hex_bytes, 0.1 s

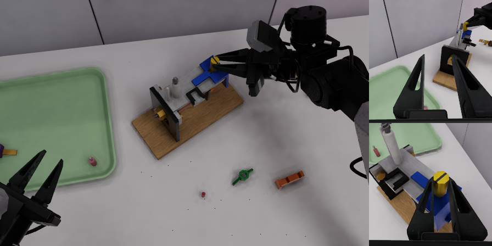R 68 744 408, -95 25 17, 17 1 98, 15. L -209 655 185, 46 0 89, 89 0 -46, 29. Camera 912, 0 93 36, 100 0 0

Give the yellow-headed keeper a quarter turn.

8017F08087FE8067EC919800800800800800800AC6
